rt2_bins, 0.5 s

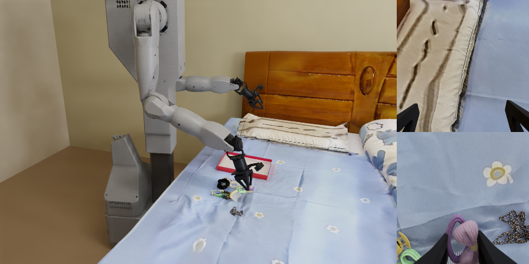R 516 -461 95, 36 -17 -92, -41 -91 0, 30. L 597 287 286, 77 7 -63, -3 -99 -15, 89. Base. Camera 465 -1918 893, -12 93 -34, 99 12 0

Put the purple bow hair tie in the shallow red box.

0 133 146 129 126 128 134 179 128 128 128 128 128 128 4 128 128 128
